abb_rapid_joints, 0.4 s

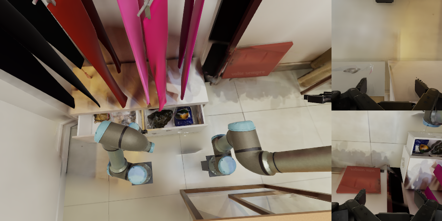R joints 1 -94 35 -33 -61 -91, 268 -577 1103, 48 0 -88, -4 100 -2, 88. L joints 69 -66 152 -180 -90 -20, 334 315 310, 4 0 -100, 1 100 0, 87. Camera 41 109 1764, 32 -3 -95, -10 -100 0
T_ROB_R: MoveAbsJ [0.5,-93.9,35.3,-32.7,-61.1,-90.6], vmax, fine, tool0;
T_ROB_R: g_MoveTo 87.6;
T_ROB_L: MoveAbsJ [68.5,-65.5,152.4,-179.7,-89.7,-20.4], vmax, fine, tool0;
T_ROB_L: g_MoveTo 87.4;

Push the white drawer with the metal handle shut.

T_ROB_L: MoveAbsJ [68.9,-63.3,151.5,-184.5,-88.6,-19.9], vmax, fine, tool0;
T_ROB_L: g_MoveTo 87.6;
